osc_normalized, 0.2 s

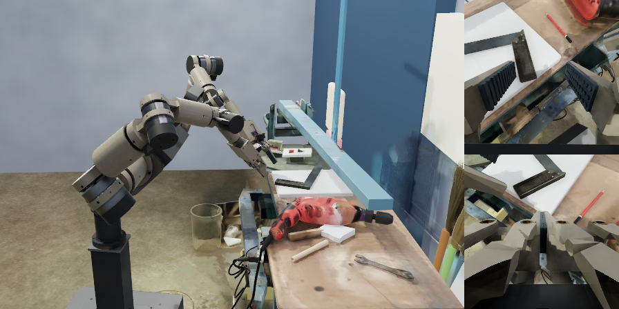R 638 -88 103, 46 44 -77, 69 -73 0, 0. L 651 17 98, 60 -35 -72, -51 -86 0, 58. Base. Camera 743 -1760 782, -12 93 -34, 99 13 0

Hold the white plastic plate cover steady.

[0.000, 0.000, 0.000, 0.000, 0.000, 0.000, 1.00, 0.000, 0.000, 0.000, 0.000, 0.000, 0.000, -0.51, 0.060, 0.005, 0.000]
